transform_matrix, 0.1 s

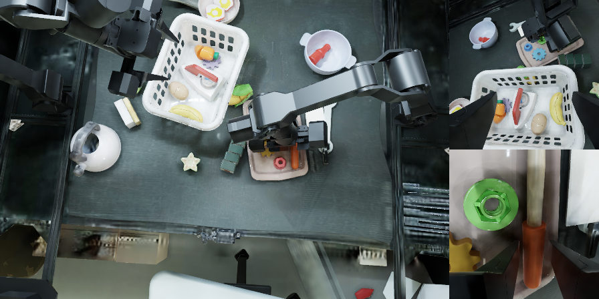R -100 -161 22, -13 -40 -91, 2 -91 40, 27. L 5 130 288, 1 -68 -73, -94 25 -24, 69. Camera -294 13 896, 20 1 -98, 3 -100 0
right matrix: 0.991 0.017 -0.132 -0.100 -0.038 -0.915 -0.402 -0.161 -0.127 0.404 -0.906 0.022; gripper: 0.027
left matrix: -0.349 -0.937 0.010 0.005 -0.691 0.250 -0.678 0.130 0.633 -0.244 -0.735 0.288; gripper: 0.069

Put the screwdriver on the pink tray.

right matrix: 0.991 0.018 -0.132 -0.100 -0.037 -0.915 -0.402 -0.161 -0.128 0.403 -0.906 0.024; gripper: 0.028
left matrix: -0.349 -0.937 0.010 0.005 -0.692 0.250 -0.677 0.130 0.632 -0.243 -0.736 0.288
